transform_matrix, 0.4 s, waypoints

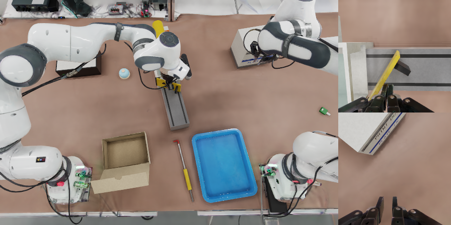R 468 -392 254, 0 0 -100, -61 -79 0, 15. L 407 30 140, 1 2 -100, -98 -22 -2, 0. Camera -86 18 1053, 35 1 -94, -1 -100 -1
right matrix: 0.789 -0.614 0.001 0.468 -0.614 -0.789 0.003 -0.392 -0.001 -0.003 -1.000 0.254; gripper: 0.015
left matrix: 0.218 -0.976 0.014 0.407 -0.976 -0.218 0.017 0.030 -0.013 -0.017 -1.000 0.140; gripper: 0.000

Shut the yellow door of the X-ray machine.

left matrix: 0.216 -0.976 0.001 0.450 -0.976 -0.216 0.004 0.009 -0.004 -0.002 -1.000 0.128
